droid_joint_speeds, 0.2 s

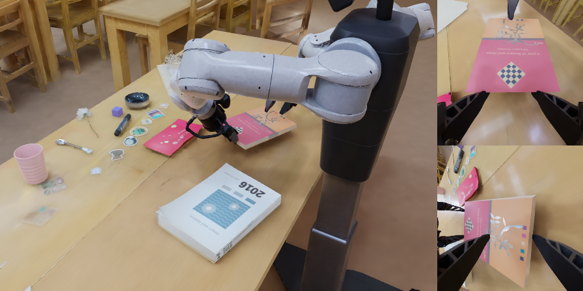R joints -150 -23 121 -132 129 28 -35, 278 -233 77, 39 41 -83, -33 -78 -54, 82. L joints -6 -72 40 -79 -57 -1 -45, 376 -51 56, -26 -51 -82, -89 45 0, 82. Camera -125 1014 829, 37 -74 -57, -89 -45 0

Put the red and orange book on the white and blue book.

[0.30, 0.56, -0.42, -0.18, 0.22, -0.60, -0.10, 0.02, -0.07, 0.44, -0.05, -0.20, 0.17, -0.01, -0.13, 0.00]
